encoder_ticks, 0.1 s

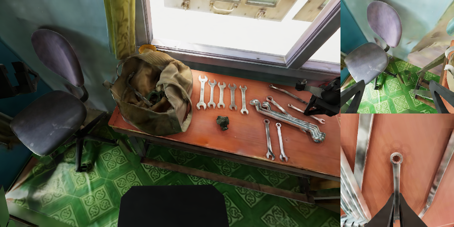R joints -47 63 65 -62 -53 51 55, 500 -503 16, 0 1 -100, 79 -62 -1, 7. L joints 3 -30 20 124 28 11 -82, 491 412 210, 75 16 -65, 21 -98 0, 99. Torso joints 80. Base. Camera 219 25 501, 50 -2 -87, -2 -100 1
1516,2770,2788,1343,1447,2623,2679,7,2079,1704,2280,3453,2363,2170,1111,99,80,0,0,2048

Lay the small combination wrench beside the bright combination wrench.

1516,2798,2787,1302,1366,2577,2757,0,2079,1704,2280,3453,2363,2170,1111,99,80,0,0,2048
